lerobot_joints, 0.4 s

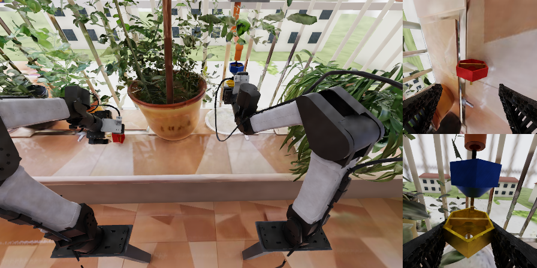R joints 21 106 57 53 20 -2, 517 -175 251, 100 1 7, 0 -100 3, 64. L joints 13 92 61 -29 5 99, 387 380 105, 51 2 -86, -86 -2 -51, 94. Camera -89 -15 568, 70 -2 -72, -2 -100 1
{"right_j1.pos": 21.2, "right_j2.pos": 106.1, "right_j3.pos": 57.3, "right_j4.pos": 53.1, "right_j5.pos": 20.3, "right_j6.pos": -2.5, "right_grip.pos": 68, "left_j1.pos": 12.7, "left_j2.pos": 92.2, "left_j3.pos": 61.3, "left_j4.pos": -28.6, "left_j5.pos": 5.2, "left_j6.pos": 99.0, "left_grip.pos": 100}

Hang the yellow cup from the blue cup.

{"right_j1.pos": 20.4, "right_j2.pos": 105.2, "right_j3.pos": 62.0, "right_j4.pos": 48.3, "right_j5.pos": 19.5, "right_j6.pos": -1.6, "right_grip.pos": 23, "left_j1.pos": 12.7, "left_j2.pos": 92.2, "left_j3.pos": 61.3, "left_j4.pos": -28.6, "left_j5.pos": 5.2, "left_j6.pos": 99.0, "left_grip.pos": 100}
